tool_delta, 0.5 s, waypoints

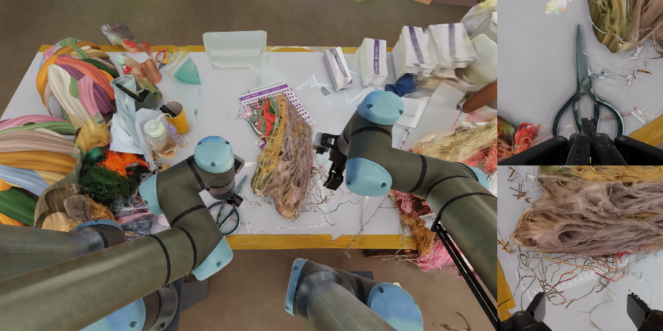R 254 654 282, 0 100 0, 31 0 95, 87. L -74 706 210, -1 100 -1, 84 0 -53, 0. Camera 813, 0 91 42, 100 0 0

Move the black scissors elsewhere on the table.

R499478487500500505501 L451510503500500490501
